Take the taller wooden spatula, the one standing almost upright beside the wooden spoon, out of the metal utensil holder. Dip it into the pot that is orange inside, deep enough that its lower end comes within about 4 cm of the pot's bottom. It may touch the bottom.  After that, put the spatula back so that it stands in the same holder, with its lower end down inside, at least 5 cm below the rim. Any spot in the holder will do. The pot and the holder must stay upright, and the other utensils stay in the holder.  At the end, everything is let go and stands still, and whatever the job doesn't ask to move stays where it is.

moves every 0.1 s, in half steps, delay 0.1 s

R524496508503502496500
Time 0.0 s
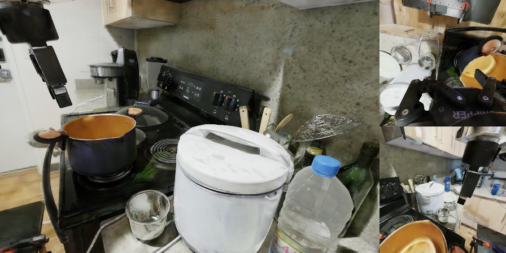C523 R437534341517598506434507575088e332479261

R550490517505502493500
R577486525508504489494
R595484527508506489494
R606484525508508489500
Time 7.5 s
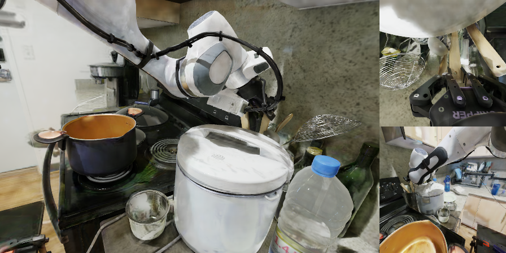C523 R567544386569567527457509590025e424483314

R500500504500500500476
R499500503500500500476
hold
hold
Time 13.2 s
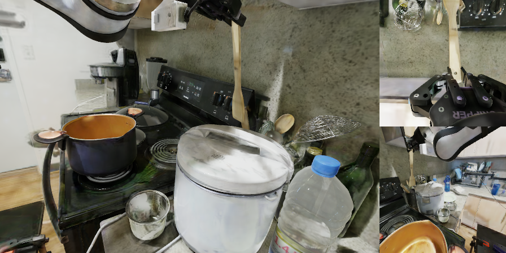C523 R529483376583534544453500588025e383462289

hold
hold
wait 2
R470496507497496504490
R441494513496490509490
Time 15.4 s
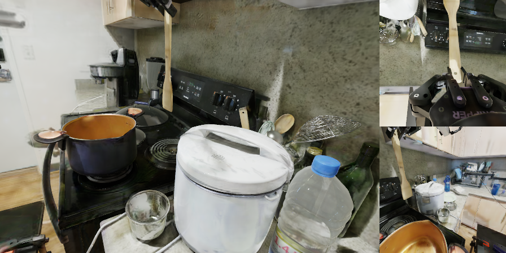C523 R484480391562556555434500575025e369464268

R409516503491490509490
R408520501491490509490
R399526506491488509490
R415522502493492508490
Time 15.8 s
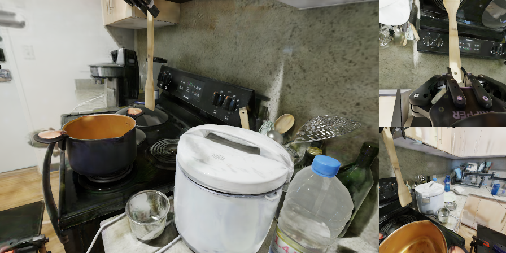C523 R472481394557560556430501571025e367465265

R417530501493492508490
R416540499493494508490
R409548503492492511490
R422542498494496510490
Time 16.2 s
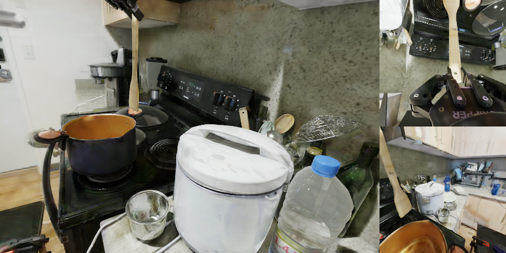C523 R461484398552564556426502567025e366466263

R428552497496496509490
R432562495497498506490
R430576496495498507490
R443564494497498506490
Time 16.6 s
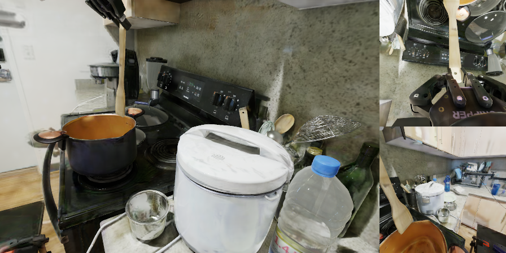C523 R451491400548567556423502564025e364467261

R452568491
R461576491
R461588491504500503490
R469574489
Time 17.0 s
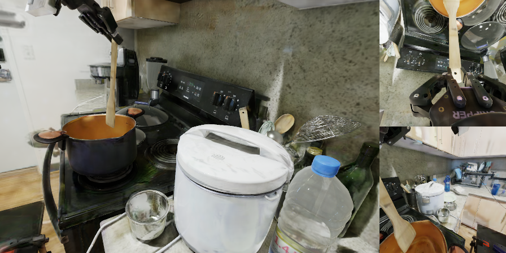C523 R445502402545570555422502562025e363467261

R476574485
R482570483
R486568482504506498490
R490562481504506498490
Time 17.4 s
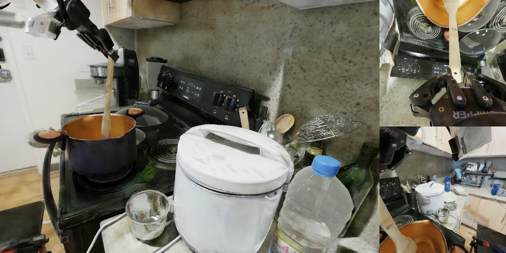C523 R441513403543571556421500561025e363467261

R495542482503504496490
R498534483504504495490
R501528484504504495490
R501528486503504494490
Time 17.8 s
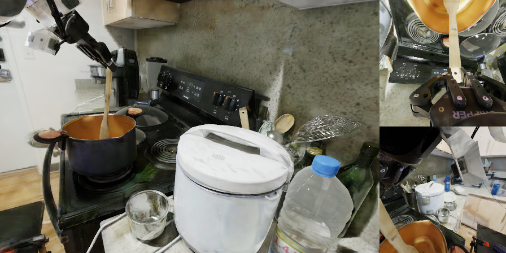C523 R439520402543571556421499561025e362467261

R500526487502504495490
R501524488502504495490
R501522488503504496490
R502522490503506496490
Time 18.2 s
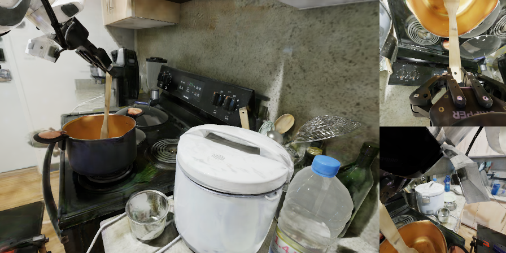C523 R439524402543571556421500561025e361467262

R503522492503506496490
R503516492503504496490
R503512494
R505506493
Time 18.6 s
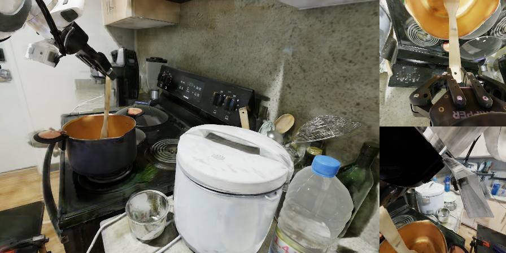C523 R439526401543571556421499562025e361467262

R505504493503504496490
R504504491503504496490
R504504491503504496490
R503504492
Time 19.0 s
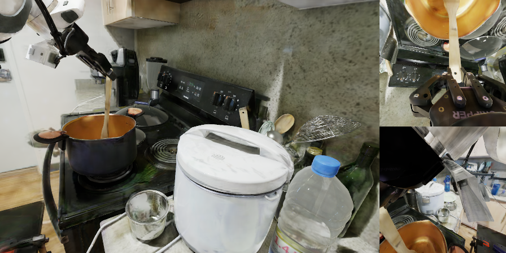C523 R439527401544570556422499562025e361467262

R501502493
R500498496
R498496496
R498494496
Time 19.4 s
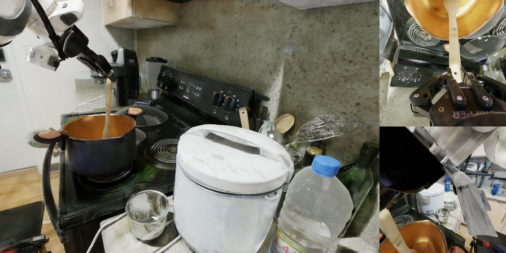C523 R440528401545570556422500563025e360467263

R498496496
R498498496
hold
hold
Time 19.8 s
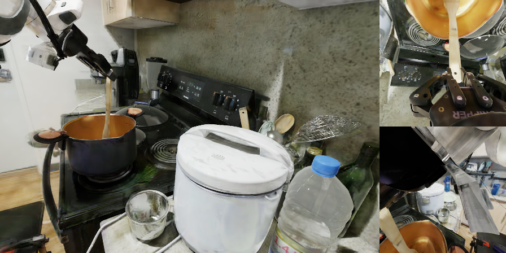C523 R439527401545569556422500563025e359468262

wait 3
R502472499
R504442500
R511398499
R516364501
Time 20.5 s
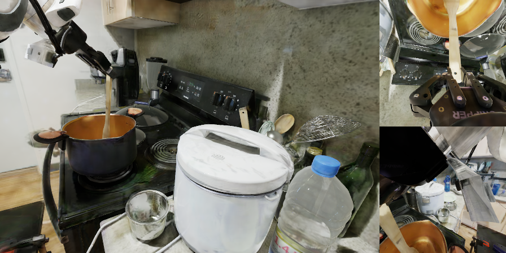C523 R440523400546569556423500564025e359468261

R526346498498498501490
R536344495499498503490
R560360489501500502490
R578376486503502501490
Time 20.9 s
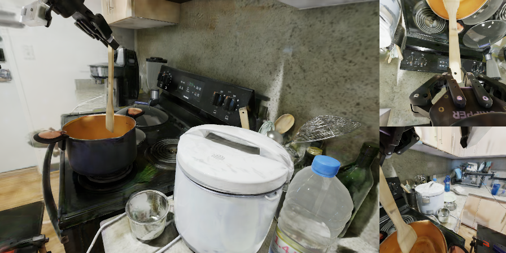C523 R444501398550566556425501566025e359469258

R588412487503502501490
R592442490501502502490
R594464493501502502490
R573482502
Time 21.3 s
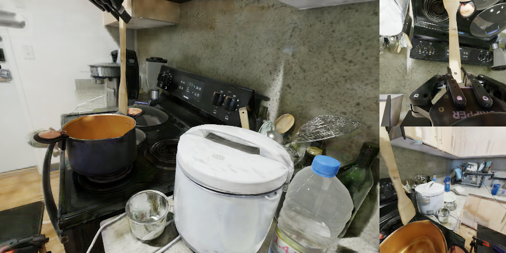C523 R456485393554562556428501569025e360469258

R576488503500502500490
R583488504504502498490
R595488500504504495490
R583492504504502495490
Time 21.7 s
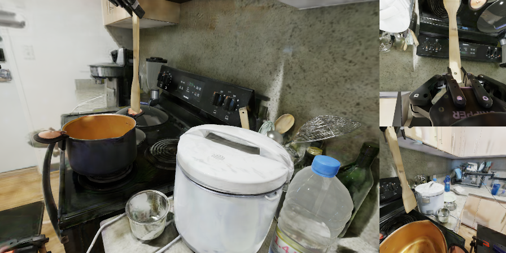C523 R466482390557561555431500572025e362468260

R587496502504504495490
R593496501505504493490
R604496495506506490490
R588498499504504491490
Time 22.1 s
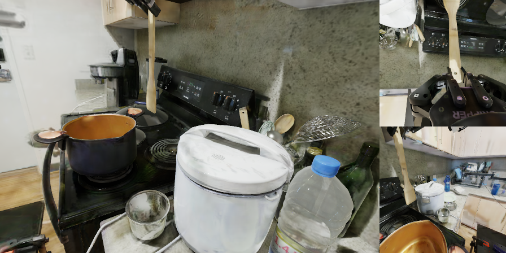C523 R477481387561557555434499575025e364466264

R592502499504506491490
R597500499503508489490
R607500493504510486490
R591502497503508489490
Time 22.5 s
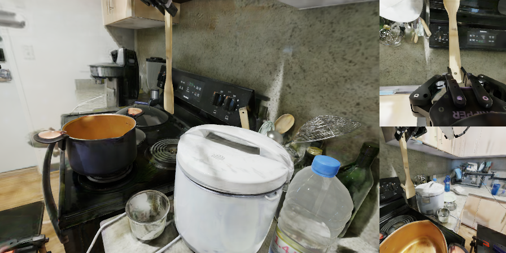C523 R489480384566552554437499578025e366465267

R595504500503508489490
R599504500505510488490
R611504496507512487490
R595506500504510491490
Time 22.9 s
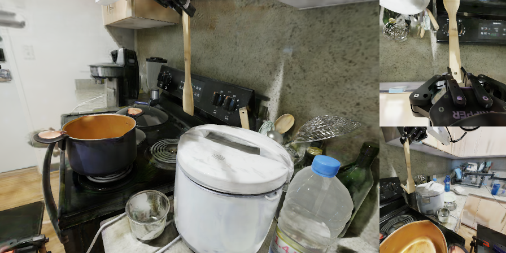C523 R500480381572546552441499581025e369463273

R598508502504512491490
R602506505503512489490
R613506504505514488490
R596508506504510491490
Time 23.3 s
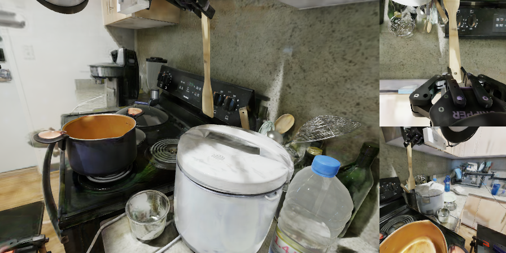C523 R512480378577541549447500585025e373462279

R599510511503510492490
R598510514503508492490
R597508512503510492490
R591508513503508492490
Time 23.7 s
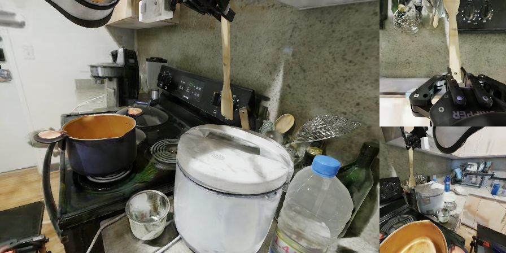C523 R523481376581537545451500587025e379462286

R574508515502506495490
R563510517
R554510517501504497490
R550510517
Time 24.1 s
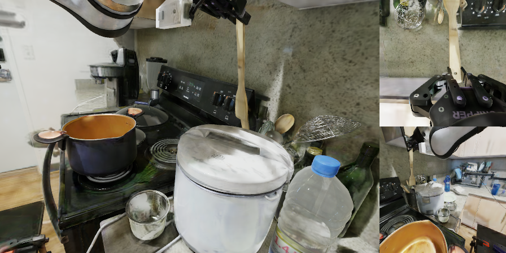C523 R532482376583535543454500589025e385462291

R546510514
R542512516500502496490
R540512515
R541512514
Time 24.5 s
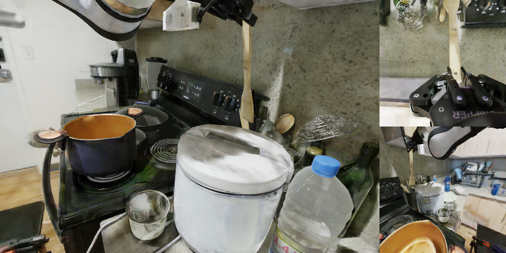C523 R536482376584534542456500590025e387462293

R539512513
R533510516
R526508516
R524508515
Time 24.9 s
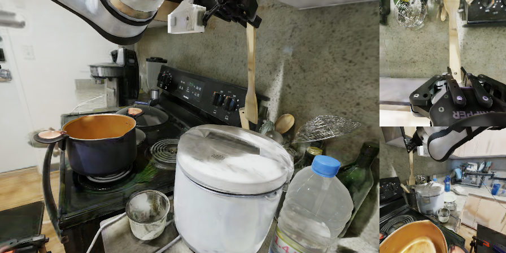C523 R538483376585533541456499590025e389463294

R521508514
R520508512
R520508512
R518508513
